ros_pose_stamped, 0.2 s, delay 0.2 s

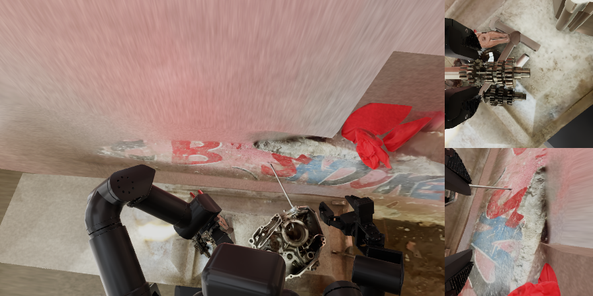R 373 -349 229, 79 18 -59, 23 -97 2, 82. L 295 116 83, 1 3 -100, -65 76 2, 41. Camera 64 44 1300, 43 0 -90, -1 -100 -1
right_pose: {position: {x: 0.3727, y: -0.3491, z: 0.2293}, orientation: {x: -0.886, y: -0.107, z: -0.449, w: 0.045}}
right_gripper: {position: 0.0824}
left_pose: {position: {x: 0.2950, y: 0.1155, z: 0.0832}, orientation: {x: -0.348, y: 0.937, z: 0.015, w: 0.008}}
left_gripper: {position: 0.0412}

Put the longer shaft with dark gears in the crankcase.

left_pose: {position: {x: 0.2948, y: 0.0820, z: 0.1475}, orientation: {x: -0.466, y: 0.884, z: -0.012, w: -0.023}}
left_gripper: {position: 0.0000}
